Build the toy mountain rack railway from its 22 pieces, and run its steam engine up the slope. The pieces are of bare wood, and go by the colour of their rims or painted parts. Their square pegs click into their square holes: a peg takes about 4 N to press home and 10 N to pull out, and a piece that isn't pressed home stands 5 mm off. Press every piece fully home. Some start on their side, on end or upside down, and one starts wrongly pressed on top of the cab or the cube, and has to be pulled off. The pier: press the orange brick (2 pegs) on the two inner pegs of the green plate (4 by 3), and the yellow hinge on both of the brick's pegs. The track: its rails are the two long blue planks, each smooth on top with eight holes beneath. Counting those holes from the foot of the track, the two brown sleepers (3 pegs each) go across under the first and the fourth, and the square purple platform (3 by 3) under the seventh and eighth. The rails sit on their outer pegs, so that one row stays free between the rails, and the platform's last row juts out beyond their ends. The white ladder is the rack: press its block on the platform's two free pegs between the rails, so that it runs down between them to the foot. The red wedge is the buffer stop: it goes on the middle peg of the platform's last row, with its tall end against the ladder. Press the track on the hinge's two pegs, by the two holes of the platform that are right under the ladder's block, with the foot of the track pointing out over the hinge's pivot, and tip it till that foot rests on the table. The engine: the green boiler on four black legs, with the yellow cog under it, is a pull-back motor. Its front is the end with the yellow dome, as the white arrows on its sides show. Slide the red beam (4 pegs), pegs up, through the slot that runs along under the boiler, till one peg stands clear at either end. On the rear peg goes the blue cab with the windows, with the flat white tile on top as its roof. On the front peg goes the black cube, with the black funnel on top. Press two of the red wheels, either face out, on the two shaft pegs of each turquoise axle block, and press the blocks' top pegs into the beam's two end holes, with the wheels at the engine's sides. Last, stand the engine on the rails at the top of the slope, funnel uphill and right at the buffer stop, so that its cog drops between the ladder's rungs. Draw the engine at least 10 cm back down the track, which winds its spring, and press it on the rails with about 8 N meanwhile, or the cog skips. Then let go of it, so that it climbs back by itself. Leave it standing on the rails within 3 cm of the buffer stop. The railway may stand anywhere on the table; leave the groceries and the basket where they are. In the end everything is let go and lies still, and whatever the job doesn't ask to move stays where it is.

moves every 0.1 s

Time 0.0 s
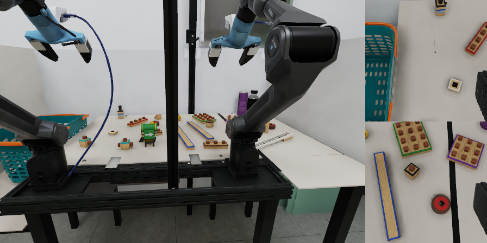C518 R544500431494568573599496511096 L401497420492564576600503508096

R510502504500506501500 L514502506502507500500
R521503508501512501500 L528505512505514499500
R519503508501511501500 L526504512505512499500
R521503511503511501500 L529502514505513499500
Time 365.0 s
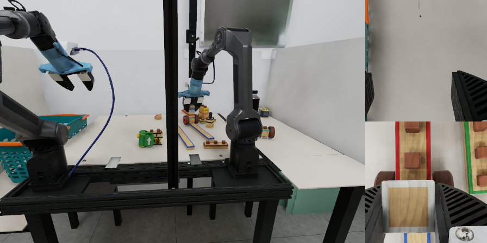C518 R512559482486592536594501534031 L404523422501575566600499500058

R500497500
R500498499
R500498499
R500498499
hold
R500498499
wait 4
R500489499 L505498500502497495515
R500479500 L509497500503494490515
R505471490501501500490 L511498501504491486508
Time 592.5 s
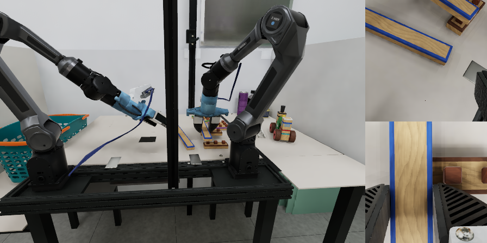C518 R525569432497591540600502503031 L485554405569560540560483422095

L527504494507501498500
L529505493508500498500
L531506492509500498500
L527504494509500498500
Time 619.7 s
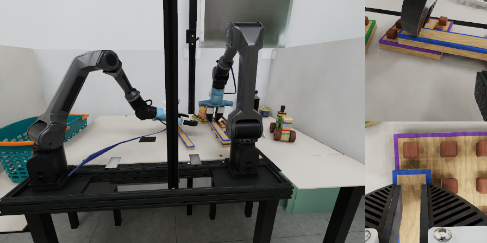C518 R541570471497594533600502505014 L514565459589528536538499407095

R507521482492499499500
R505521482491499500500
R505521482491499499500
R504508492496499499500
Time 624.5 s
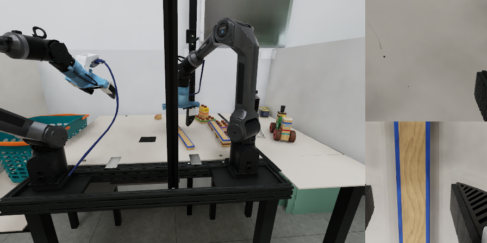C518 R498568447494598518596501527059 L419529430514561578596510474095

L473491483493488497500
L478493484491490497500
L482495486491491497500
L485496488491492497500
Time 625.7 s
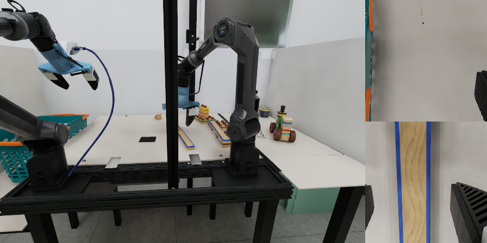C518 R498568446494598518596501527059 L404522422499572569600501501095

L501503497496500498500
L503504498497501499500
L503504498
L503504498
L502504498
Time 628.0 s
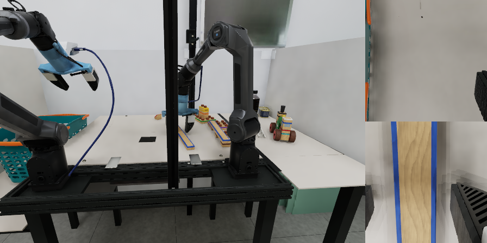C518 R497577447493598518596502527059 L404523421500574567600500500095

R503504499
R503504499
R503504499
R502503500
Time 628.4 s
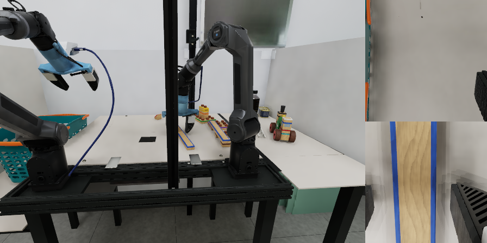C518 R497577447493598518596502527059 L404523421500574567600500500095

R502502500
R502501500
hold
hold
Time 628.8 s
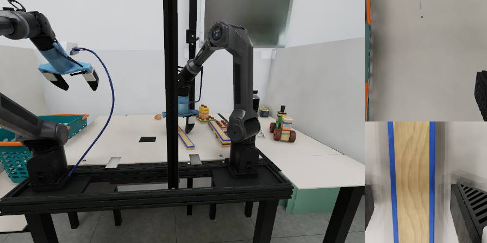C518 R498578446493598518596502527059 L404523421500574567600500500095

hold
R500500501500500500460
R500500501500500500460
R500500500500500500460
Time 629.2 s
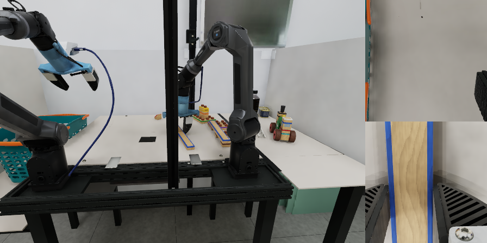C518 R498578446493598518596502527031 L404523421500574567600500500095

R499500500500500500470
R500500500500500500469
R500500500500500500469
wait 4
R502483501503500502490
R505466502506500505490
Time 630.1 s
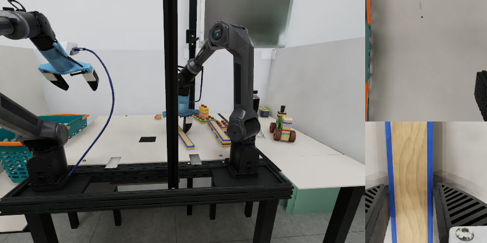C518 R498576447492598520596502527031 L404523421500574567600500500095

R517454505509500506490
R529449507510499505490
R537460506507500503490
R540472504505501501490
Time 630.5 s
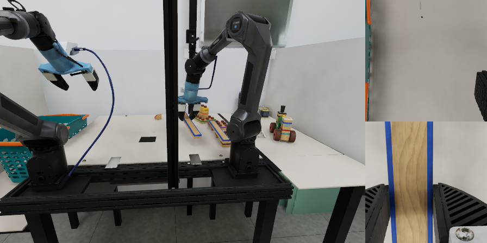C518 R507561451486594531596505526031 L404523421500574567600500500095

R537481503503502500490
R538487503502503499490
R540490503501504499490
R539492503501505499490
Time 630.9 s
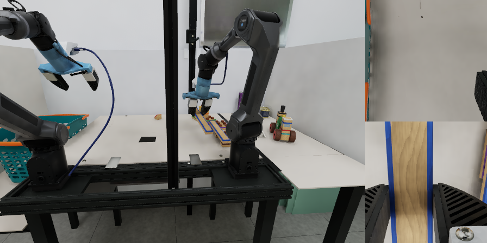C518 R520556454489593535598503521031 L404523421500574567600500500095

R540495502499506498490
R540498502498506498490
R539500502498506498490
R539503502497505498490
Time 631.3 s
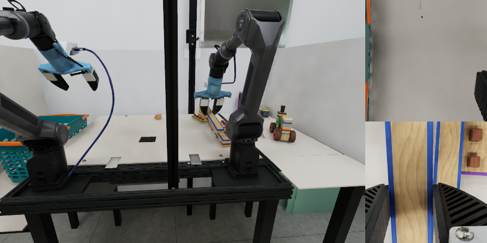C518 R534556456495594535599501513031 L404523421500574567600500500095

R539505501496505498490
R538508500495505499490
R535513500493503499490
R530514501492501500490
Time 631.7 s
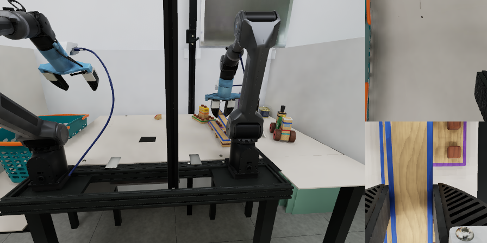C518 R548560456499596529600499507031 L404523421500574567600500500095

R525513501492500500490
R520510502494499501490
R512505502496499501490
R506505502
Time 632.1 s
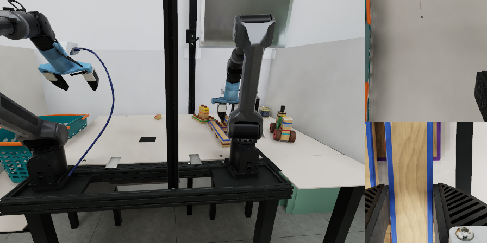C518 R555564455499597523600499507031 L404523421500574567600500500095

R503506502498499501490
R502507502
R502507502499500501490
R502506503499500501490
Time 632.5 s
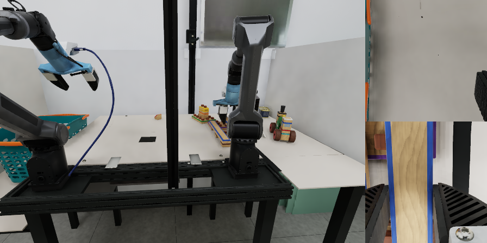C518 R556567455499598520600500507031 L404523421500574567600500500095

R502507503
R502507502
R501505503500500501490
R500504502
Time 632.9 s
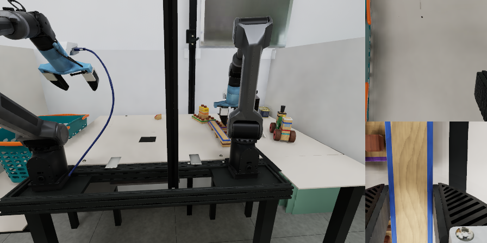C518 R557569456499598519600500507031 L404523421500574567600500500095

R498502501
R498500501
R498500501
R498500501
R498500501
hold
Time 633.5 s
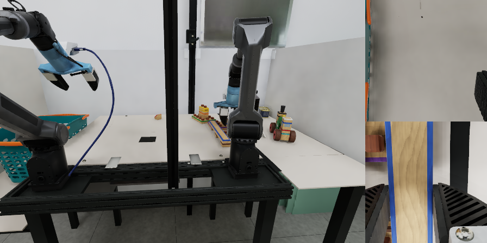C518 R557569456498598519600500507031 L404523421500574567600500500095

hold
hold
hold
L512503503504506500500
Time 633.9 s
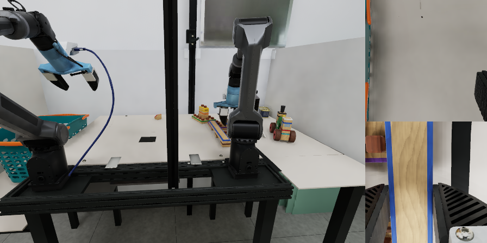C518 R557569456498598519600501507031 L404523421501574567600500500095

L525506506507512500500
L536509510509517500500
L541510511509518499500
L530506509508513500500
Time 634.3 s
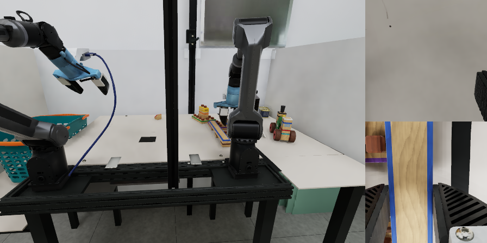C518 R557569456498598519600501507031 L416527424514570570598500481095

L529505509506512499500
L532506510505513499500
L533507510504513499500
L536510510502513500500
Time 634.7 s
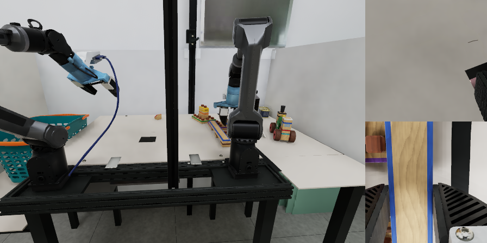C518 R557569456498598519600501507031 L425528426524567570594500467095

L538511510501513500500
L538511510501513500500
L539512510500512500500
L541512510500512500500
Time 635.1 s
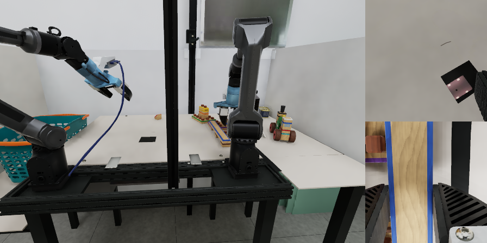C518 R557569456498598519600501507031 L438532429534568565588501453095

L541511509500512500500
L541508510501511500500
L542506511502510499500
L542504511502510499500
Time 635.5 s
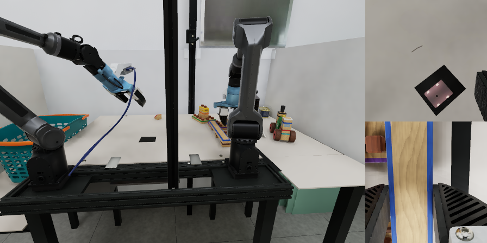C518 R557569456498598519600501507031 L452538431541571557581500441095

L542505510503509499500
L543505509503509499500
L542505509503508498500
L542505509503507497500
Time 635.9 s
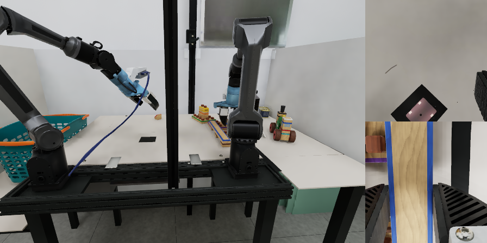C518 R557569456498598519600501507031 L467543434547571552573501432095

L543505509503507497500
L543505508503507497500
L543504507503507497500
L543504507504506496500
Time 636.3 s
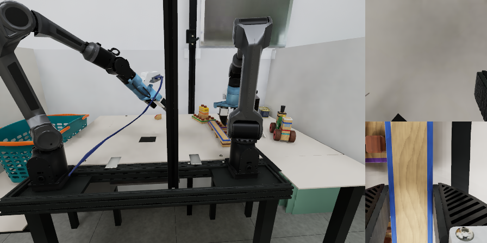C518 R557569456498598519600501507031 L481547436553570548567501426095

L543504506504506496500
L544504506504506495500
L544503506505506495500
L543503505505506495500
